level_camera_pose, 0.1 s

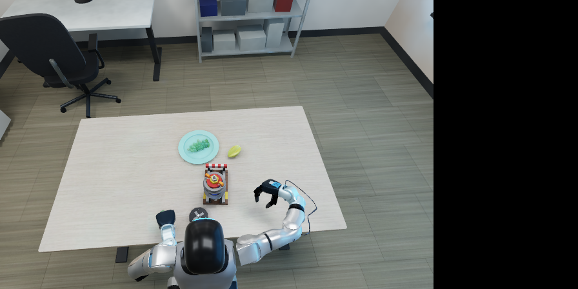R 198 1065 398, -47 57 -67, -81 1 59, 38, tips -56 58 113, -53 104 120, -62 49 36. L -227 1185 337, 1 100 -2, -4 3 100, 31, tips 2 62 124, 3 102 131, 42 42 54. Camera 1215, -1 83 56, 100 1 0
R549766350453557433419501559038t500500500i500500500m500500500 L443796334501600498496503600031t500500500i500500500m500500500

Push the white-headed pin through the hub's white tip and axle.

R549766350453558433419501558043t500501500 L444797334500600498498502600028t500499500i500501500
